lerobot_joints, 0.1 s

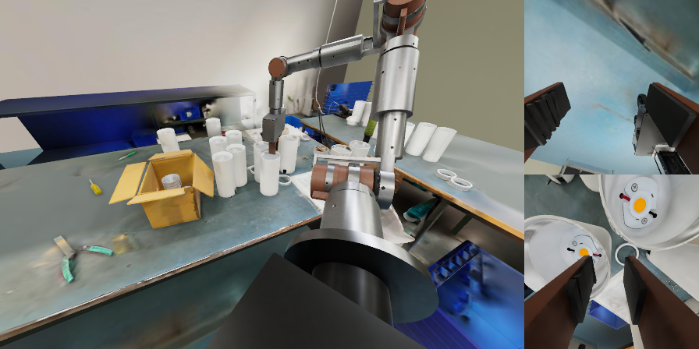R joints 82 52 -98 -90 145 77 -9, 455 -617 186, 1 0 -100, 25 -97 0, 26. L joints -118 -65 105 -115 -40 130 -44, 579 454 -47, 2 1 -100, 0 -100 -1, 72. Torso joints 310. Base. Head -54 34. Camera 116 -59 514, 48 -67 -57, -82 -58 0
{"right_j1.pos": 82.1, "right_j2.pos": 52.2, "right_j3.pos": -97.7, "right_j4.pos": -90.3, "right_j5.pos": 145.0, "right_j6.pos": 76.7, "right_j7.pos": -8.8, "right_grip.pos": 36, "left_j1.pos": -118.3, "left_j2.pos": -65.3, "left_j3.pos": 105.4, "left_j4.pos": -115.1, "left_j5.pos": -40.1, "left_j6.pos": 130.1, "left_j7.pos": -44.1, "left_grip.pos": 100, "t1.pos": 310.1, "forward.pos": 0.0, "left.pos": 0.0, "turn_left.pos": 0.0, "pan.pos": -54.5, "tilt.pos": 34.4}

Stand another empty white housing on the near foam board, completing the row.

{"right_j1.pos": 82.0, "right_j2.pos": 52.1, "right_j3.pos": -97.7, "right_j4.pos": -90.6, "right_j5.pos": 144.9, "right_j6.pos": 76.3, "right_j7.pos": -8.6, "right_grip.pos": 36, "left_j1.pos": -118.3, "left_j2.pos": -65.3, "left_j3.pos": 105.4, "left_j4.pos": -115.1, "left_j5.pos": -40.1, "left_j6.pos": 130.1, "left_j7.pos": -44.1, "left_grip.pos": 100, "t1.pos": 310.1, "forward.pos": 0.0, "left.pos": 0.0, "turn_left.pos": 0.0, "pan.pos": -54.4, "tilt.pos": 34.4}
